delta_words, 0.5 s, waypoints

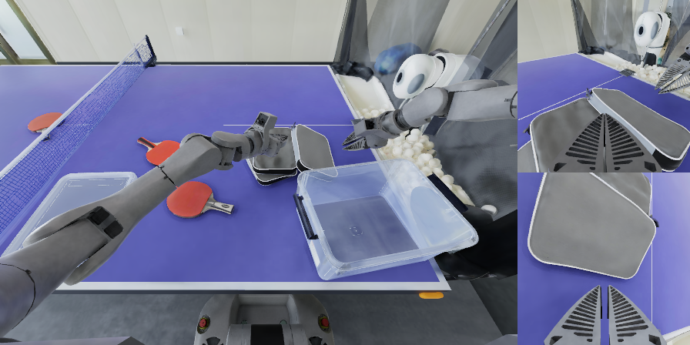R 351 553 629, -28 84 47, -9 -51 85, 10. L 101 507 619, 56 46 69, 77 0 -63, 0. Base. Head 0 48. Camera 651, 0 75 66, 100 0 0

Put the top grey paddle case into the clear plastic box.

R left 4 down 59 away 10 tipaway 0 open 1 L right 20 down 43 away 16 tipaway 0 B500500500
